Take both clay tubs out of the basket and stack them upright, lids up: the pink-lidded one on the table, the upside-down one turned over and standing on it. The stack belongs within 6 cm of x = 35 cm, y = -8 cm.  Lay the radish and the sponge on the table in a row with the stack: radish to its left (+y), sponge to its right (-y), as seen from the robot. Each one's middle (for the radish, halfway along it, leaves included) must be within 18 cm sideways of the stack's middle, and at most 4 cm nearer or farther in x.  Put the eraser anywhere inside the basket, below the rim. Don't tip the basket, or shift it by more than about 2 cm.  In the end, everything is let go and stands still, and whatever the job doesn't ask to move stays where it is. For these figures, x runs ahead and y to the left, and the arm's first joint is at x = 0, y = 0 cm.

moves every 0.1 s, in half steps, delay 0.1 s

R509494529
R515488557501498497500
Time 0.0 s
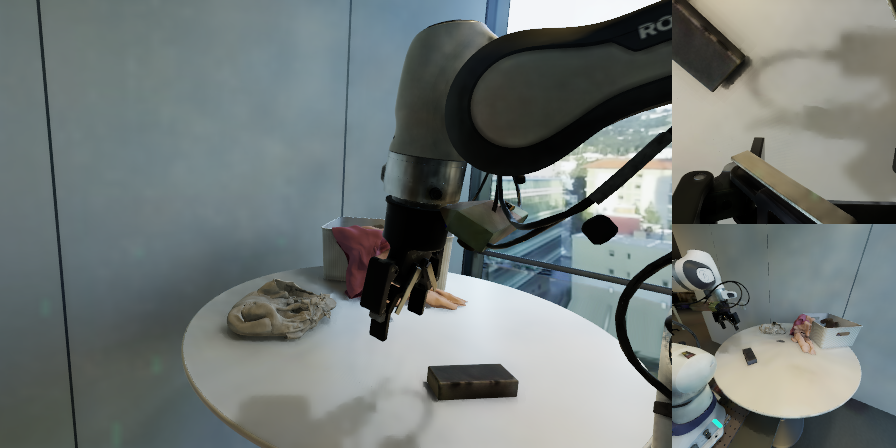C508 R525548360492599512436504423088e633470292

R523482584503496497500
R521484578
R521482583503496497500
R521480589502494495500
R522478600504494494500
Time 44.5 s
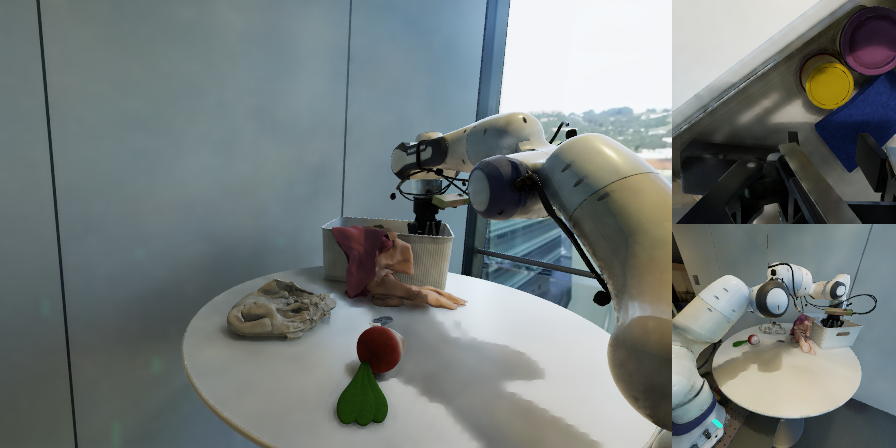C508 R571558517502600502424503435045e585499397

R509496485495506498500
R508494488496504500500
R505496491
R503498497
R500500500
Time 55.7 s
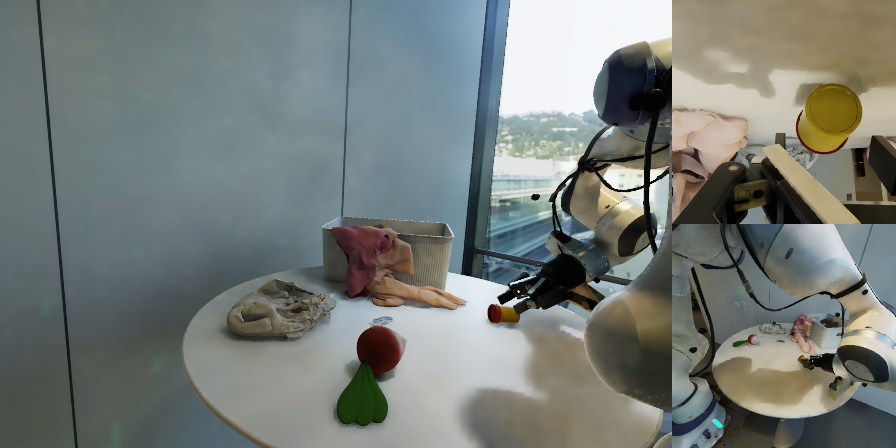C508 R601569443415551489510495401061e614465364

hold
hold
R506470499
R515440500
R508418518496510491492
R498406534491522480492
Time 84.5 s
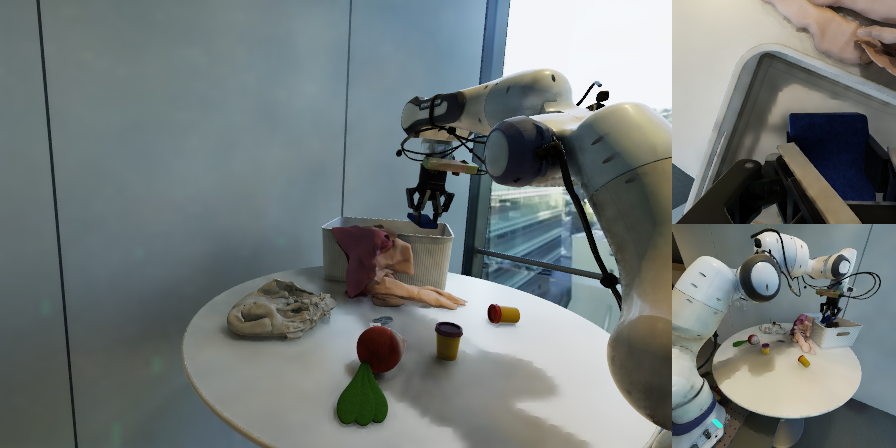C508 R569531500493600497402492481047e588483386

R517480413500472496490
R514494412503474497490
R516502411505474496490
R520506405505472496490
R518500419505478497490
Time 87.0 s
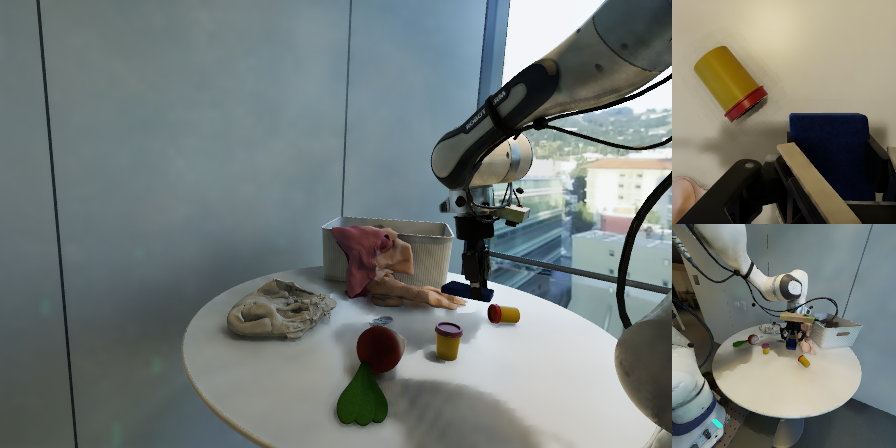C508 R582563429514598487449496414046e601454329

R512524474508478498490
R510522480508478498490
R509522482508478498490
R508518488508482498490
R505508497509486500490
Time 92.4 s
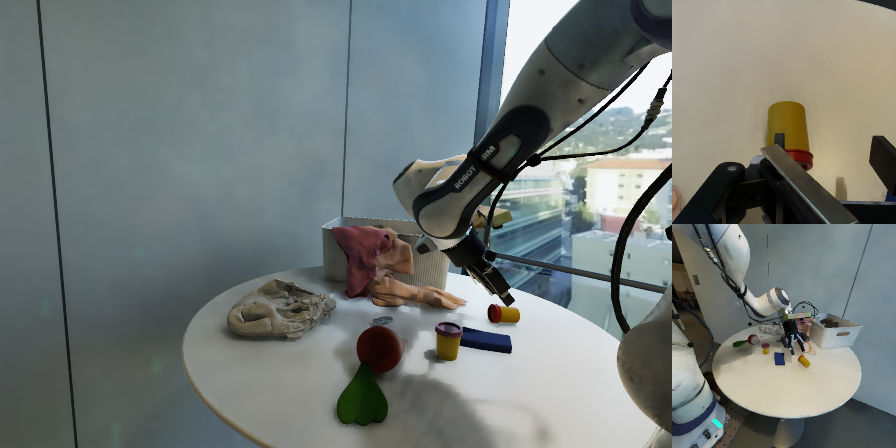C508 R597562436567574504508498400062e594455337

R501468555504500489500
R499470549506502493500
R498472543505504496500
R496472539505504497500
R495472537505506497500
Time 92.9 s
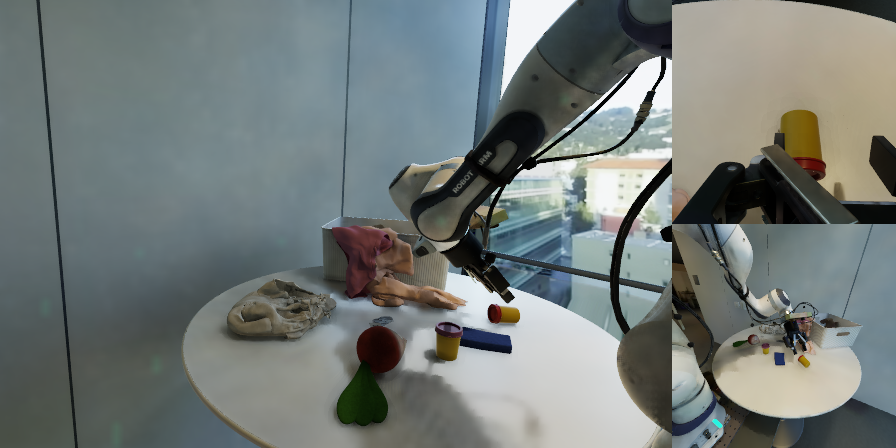C508 R597562439570571505510498401062e593456339

R494472536506506499500
R494472536504506500500
R494474534504506500500
R496480528504504500500
R496488520
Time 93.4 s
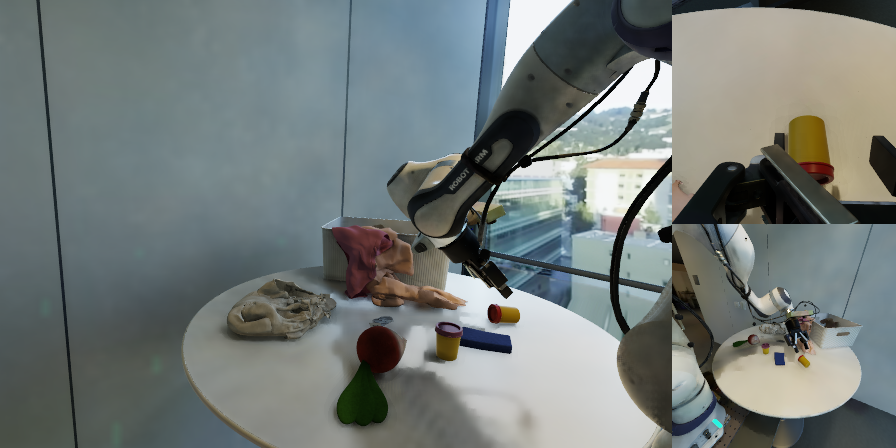C508 R597559442571570505508499400062e593456341

R498494510
hold
hold
R503502497
R503502497
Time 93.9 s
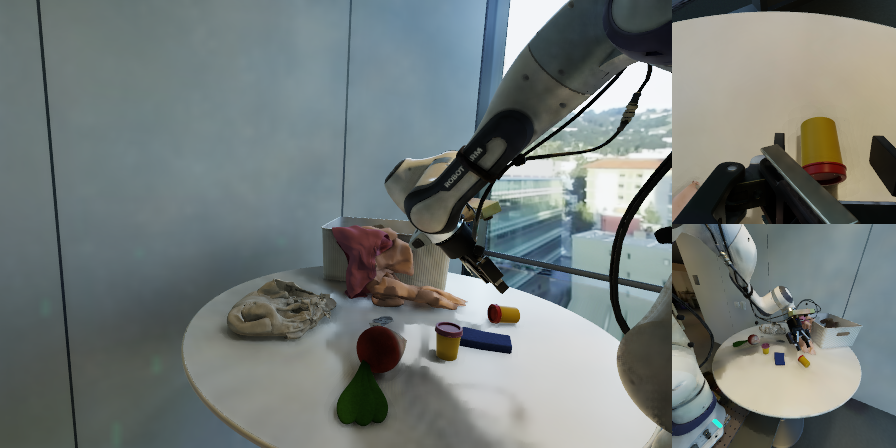C508 R597558443571570505507499400062e592456342

R503502497
R501502497
R500502496
R500502496
R500502496
R500502496
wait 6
R510524498501496502500
R517546494
R525560493501494502500
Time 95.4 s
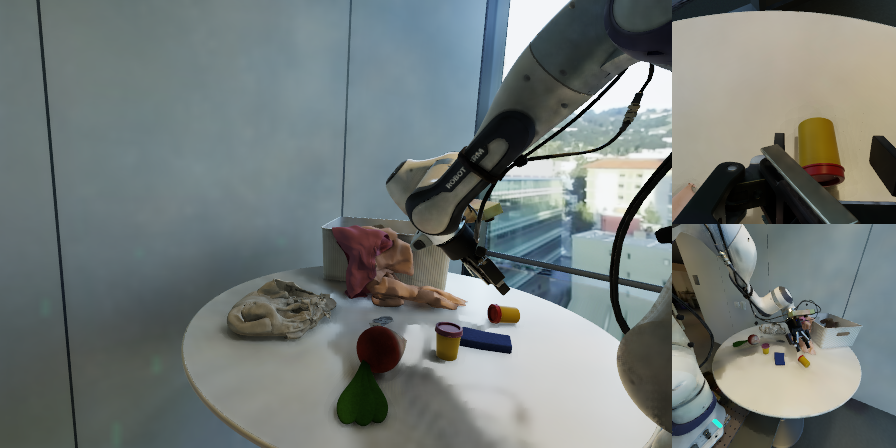C508 R597560442570571505508499400062e593456342

R523548498
R521542503
R519536509
R519534513
R520534515
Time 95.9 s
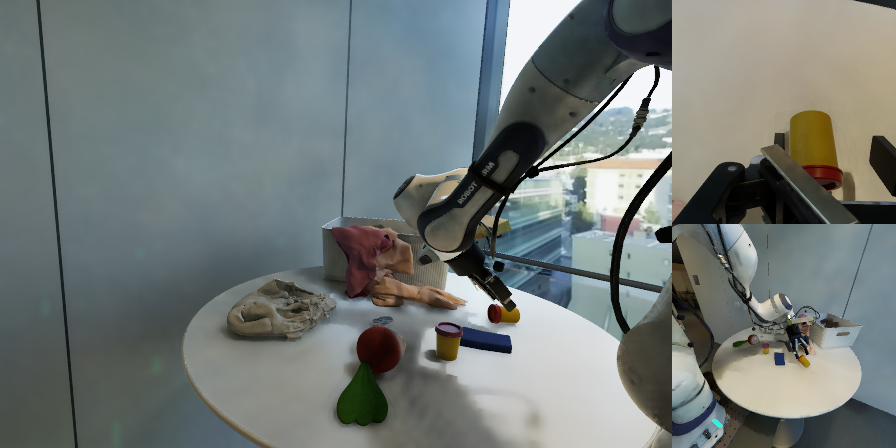C508 R600568440570571507510500400062e593456342

R518532516
R516532517
R516530517
R516528517
R516528517
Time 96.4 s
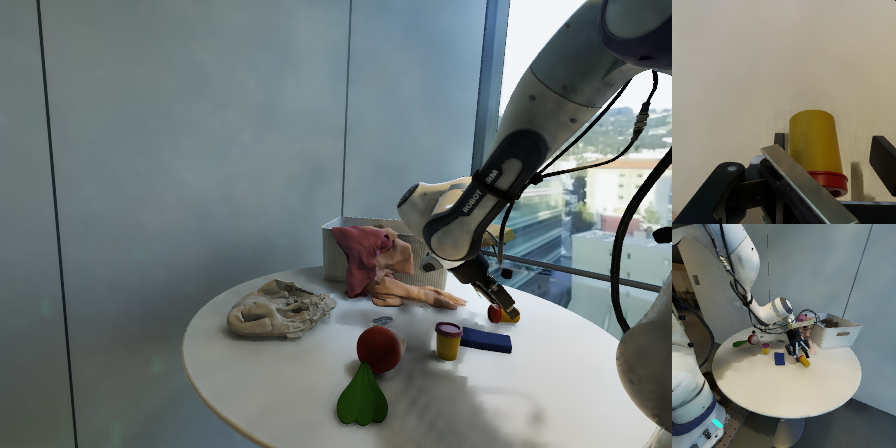C508 R602572440570571507510500400062e593456344

R514522516
R512518516
R509514515
R508510516
R508510516
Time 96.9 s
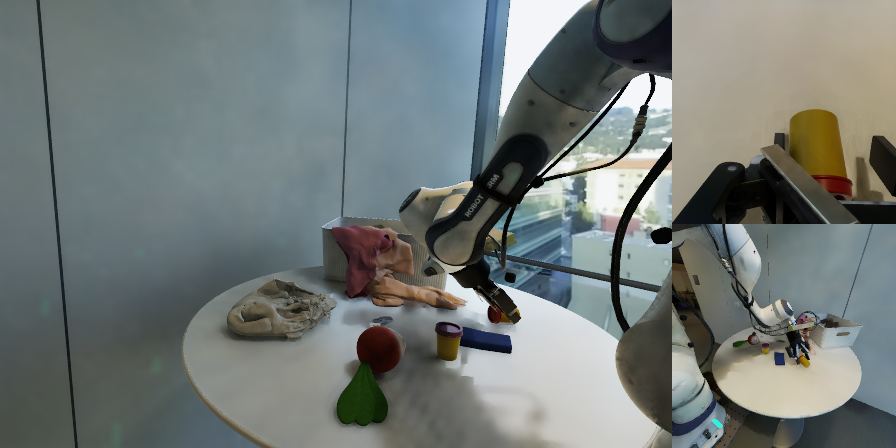C508 R603574441570571507510500400062e593457345

R508510516501498497460
R507508515501500497460
R502506510499500498460
R499502507499500498460
R494498507500500500461
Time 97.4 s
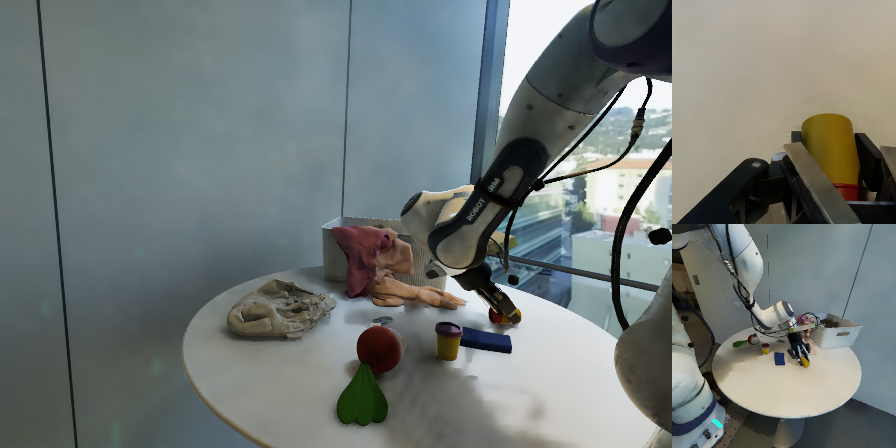C508 R605575442570571507510500401038e593457346

R495498504500500500463
R496498502500500500463
R496498502500500500463
hold
hold
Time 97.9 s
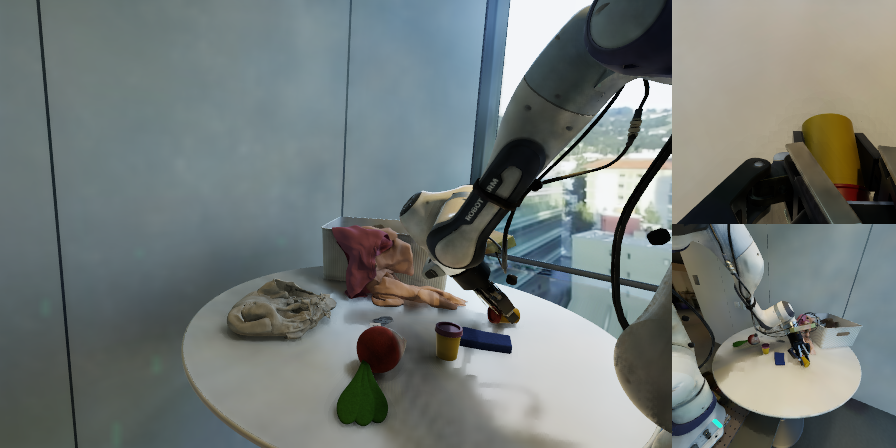C508 R604575443570571507510500401038e593457346

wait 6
R501474497
R501448497
R486440484498500514490
R473436466494500529490
R461440450492498544490
R456446443492496550490
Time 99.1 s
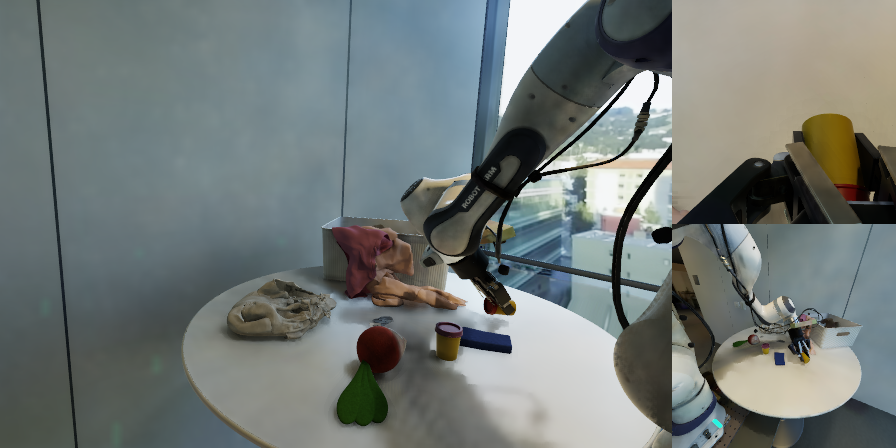C508 R600568442563577505508500400038e595456341

R452456439495496555490
R450464435496494557490
R448470430496494557490
R443474429497494556490
R436476428497494556490
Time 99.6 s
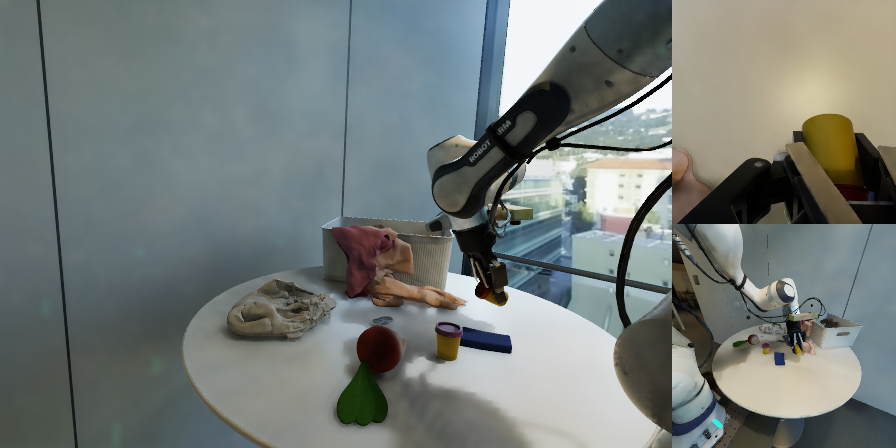C508 R591561434536593501507499400038e600454326

R431478428498492558490
R429480427498492558490
R429480427499492560490
R429480427499494560490
R427480428499494560490
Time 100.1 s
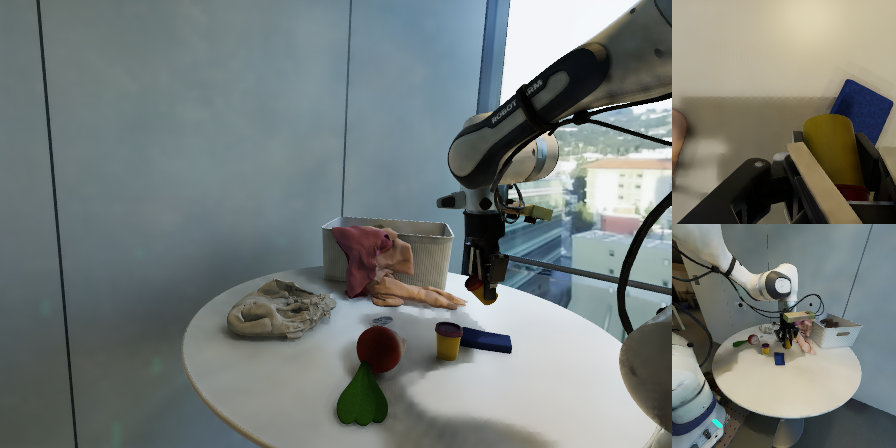C508 R579557424504600498507498400038e608456314

R428482430499494560490
R426484431500494562490
R426486431500494562490
R427486432500494562490
R428488434500494562490
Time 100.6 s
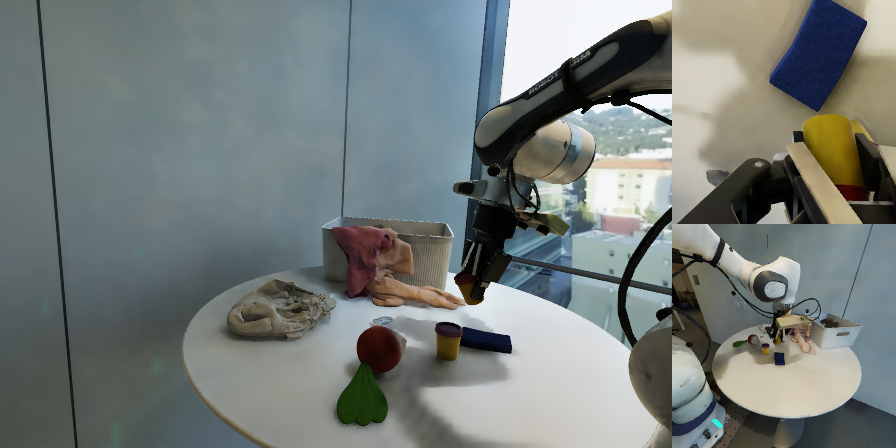C508 R568554414471596495508497400038e617459305

R429490438502494561490
R444492451502496547490
R450496455503496545490
R452496458502496543490
R454496462502496543490
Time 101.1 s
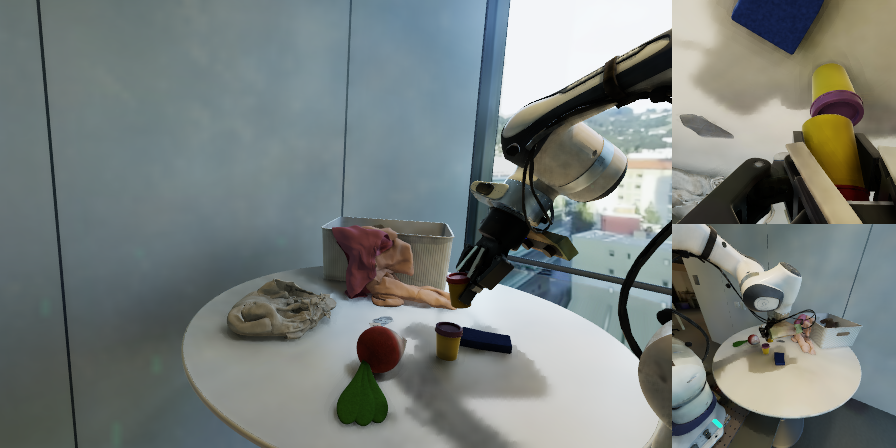C508 R560553407447585493509497400038e625463300

R462504469502496532490
R472510478504496522490
R477514484505496515490
R479516488504496514490
R482516489503496512490
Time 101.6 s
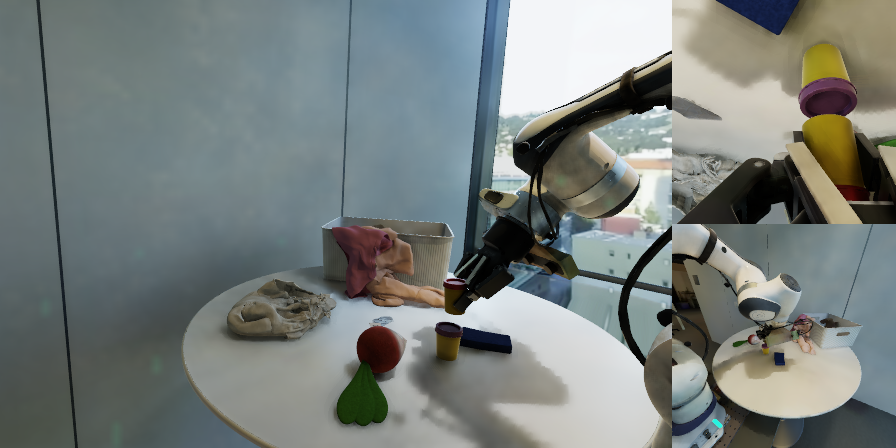C508 R558556404439579493509498400038e629465299

R482516491503496512490
R483514492504496509490
R484510494504498509490
R484506494502498510490
R484502494502496510490
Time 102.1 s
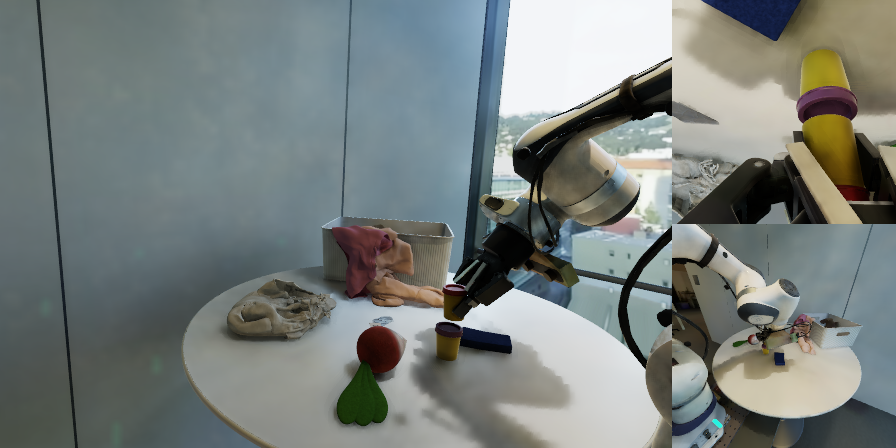C508 R557558403439579493509498400038e630465299

R485500496502496510490
R485500496502496510490
R487500495502498508490
R491500495
R496498495
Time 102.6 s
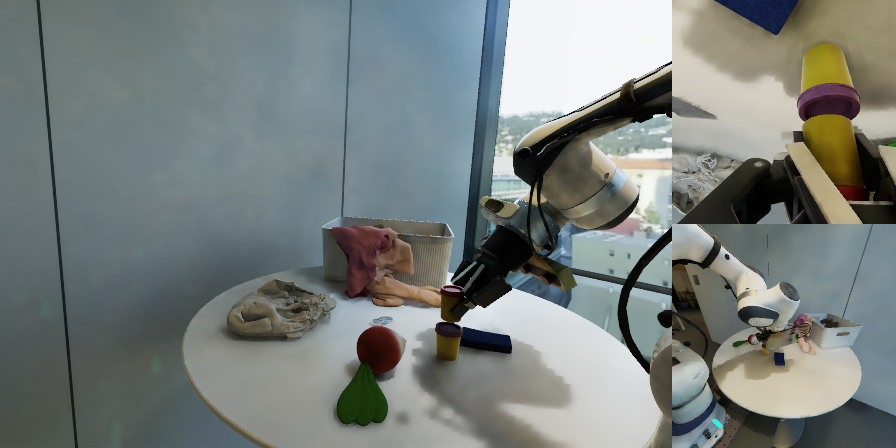C508 R556558403436577493510499401038e631465300

R499496498
R499496498
R500496500
hold
hold
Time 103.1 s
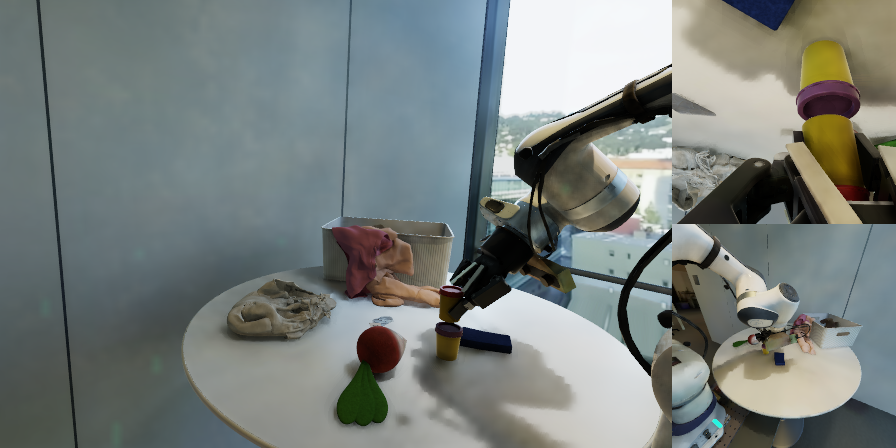C508 R555558403435576493511500401038e632466300

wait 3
R501506497
R501512497
R501514497
R499516498
R499518498
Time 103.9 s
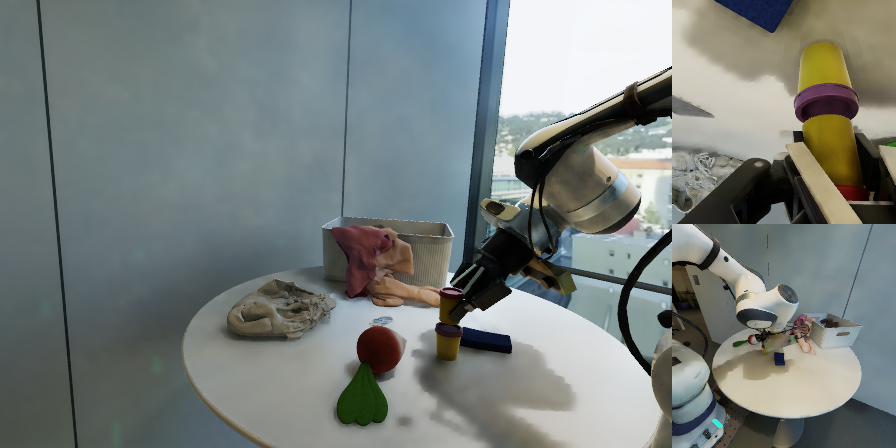C508 R555559402435576493510500400038e632466300

R499514498
R498510501
R499506503
R499504503
R499502503
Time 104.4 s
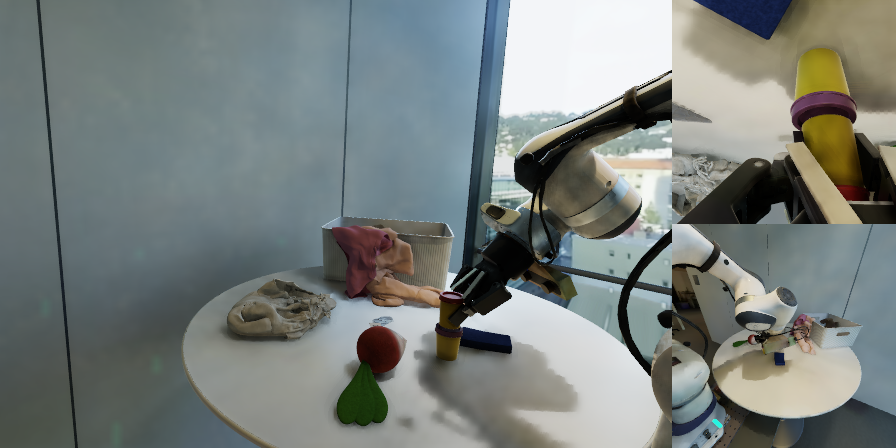C508 R555561402435576493510500400038e632466300

R499502503
R499502503
R499504503
R500504504
R502502504
hold
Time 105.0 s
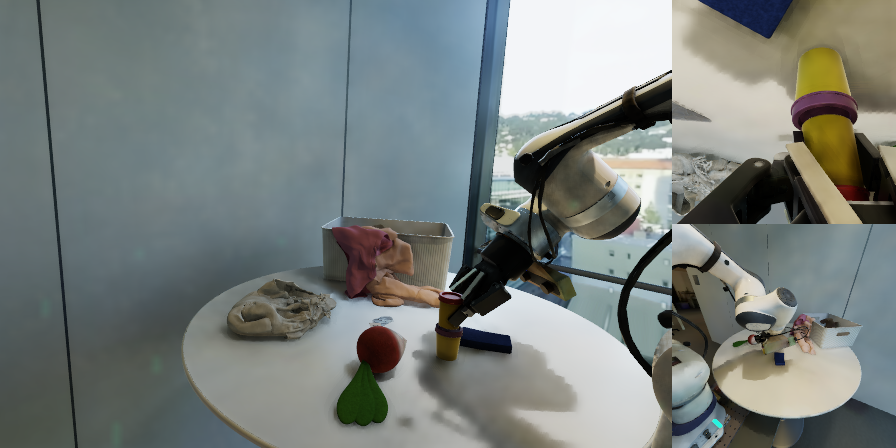C508 R555561402435576493510500401038e632466300

hold
R502498504
R502498504
hold
hold
hold
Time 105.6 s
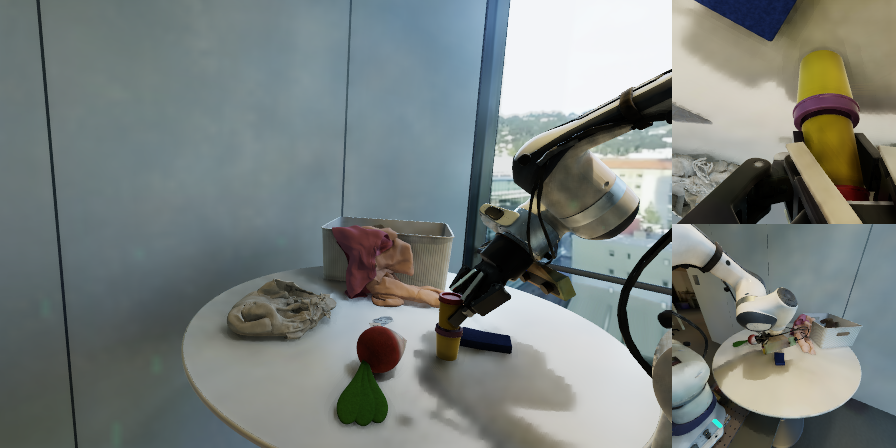C508 R555561402436576493510500401038e632465301

hold
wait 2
R499498498500500500529
R499498498500500500529
R499498498500500500529
R499500498500500500521
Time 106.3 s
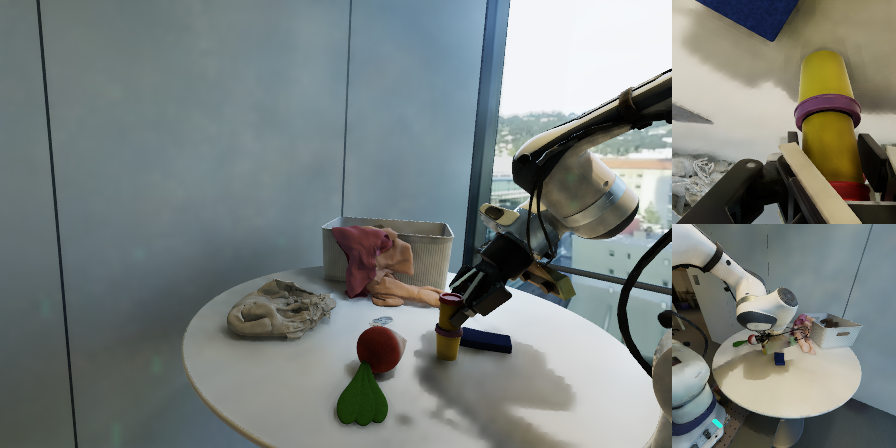C508 R555561403436576493510500401054e632465301

R498500496500500500512
hold
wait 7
R519474498
R538446500
R557408504
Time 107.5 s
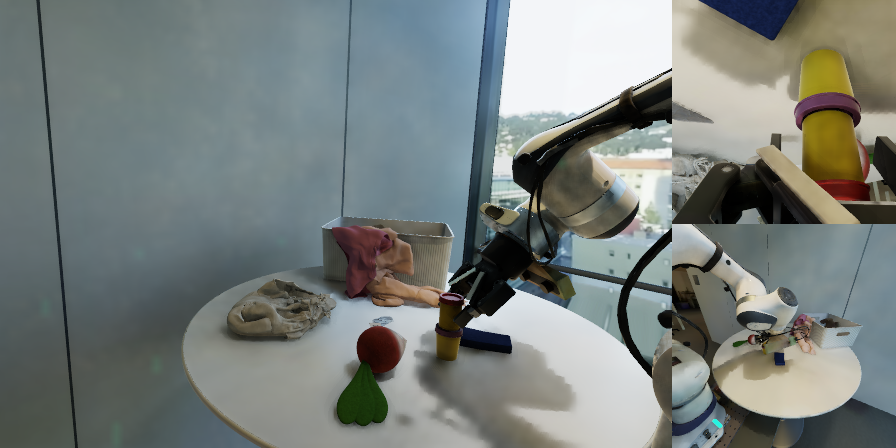C508 R555559402435576493511500401066e632466299

R576380507
R574372508
R566374505499502494500
R547414501498502492500
R530454499498502492500
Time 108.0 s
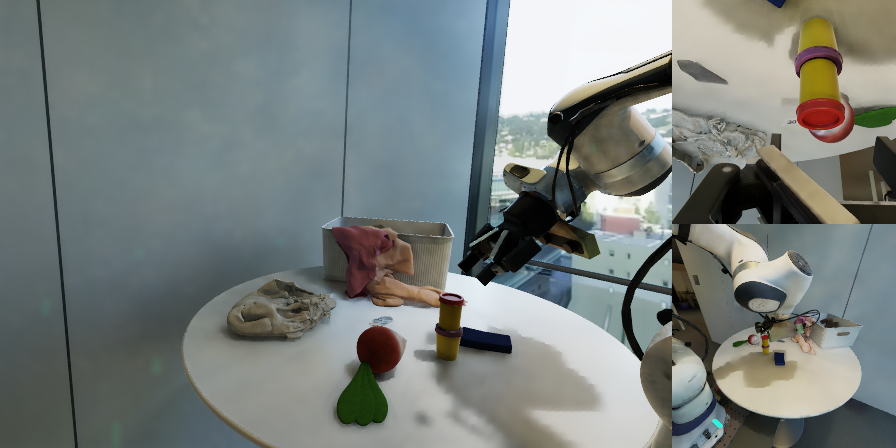C508 R565538404433574494511502401066e633470292

R522488499496502491500
R519504498496502491500
R519508498496502491500
R520506500496502491500
R516504501497502493500
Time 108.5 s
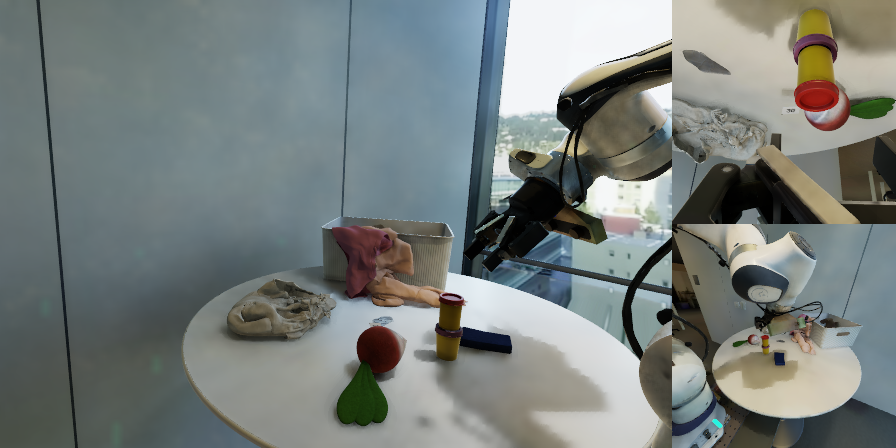C508 R566536403434575493511501401066e633471290

R512502503497502495500
R508502503
R503502503
hold
hold
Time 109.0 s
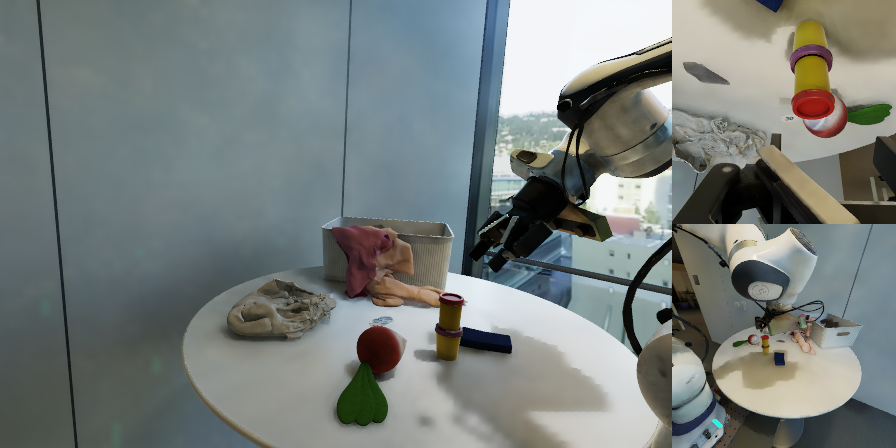C508 R567536403436576493510500401066e632470290

hold
hold
hold
hold
hold
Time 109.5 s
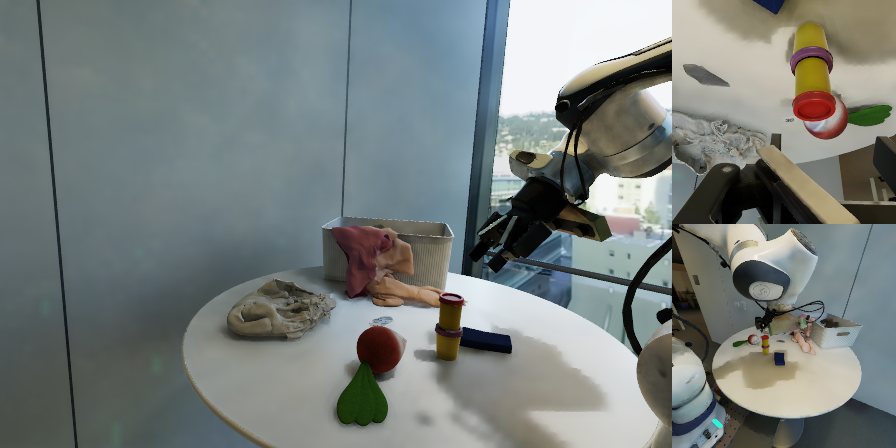C508 R567536404436577493510499401066e632470290

hold
hold
hold
hold
hold
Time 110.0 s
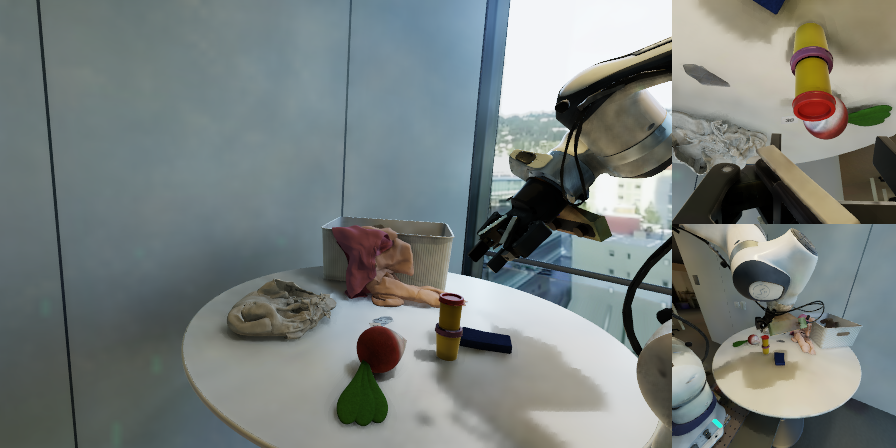C508 R567536404436577493510499401066e632470290

hold
hold
hold
hold
hold
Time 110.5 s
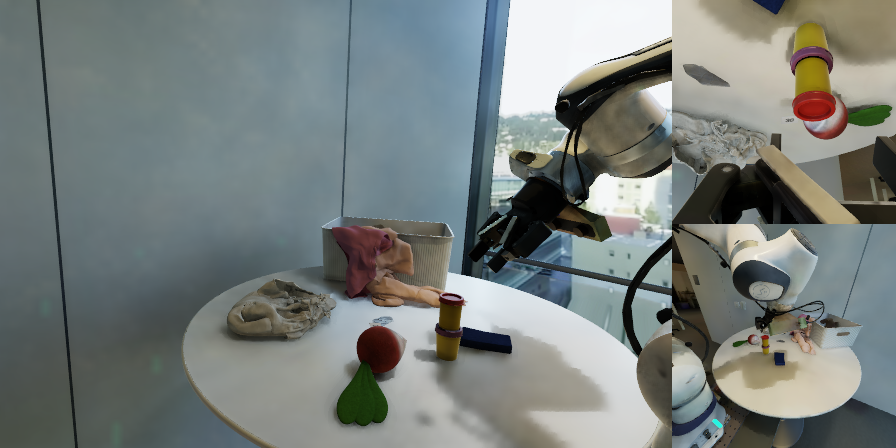C508 R567536404436577493510499401066e632470290

done
